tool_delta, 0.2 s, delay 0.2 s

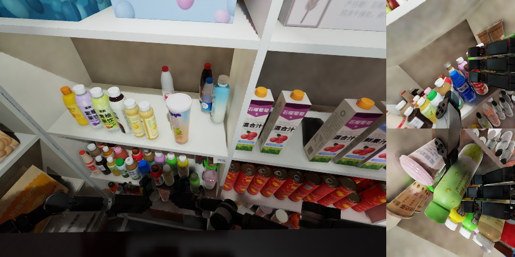R 14 890 392, 41 11 91, 91 2 -42, 28, tips -111 -60 135, -119 -123 127, -81 -125 124, -50 -132 118. L -282 764 344, -26 8 96, 97 0 26, 54, tips -110 61 134, -116 122 135, -92 142 135, -67 159 128. Base. Camera 951, 0 74 68, 100 0 0

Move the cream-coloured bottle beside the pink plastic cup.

R504501500499499500497r502502499 L500500500500500500499t500500500i500500500m500500500r500500500 B500500500
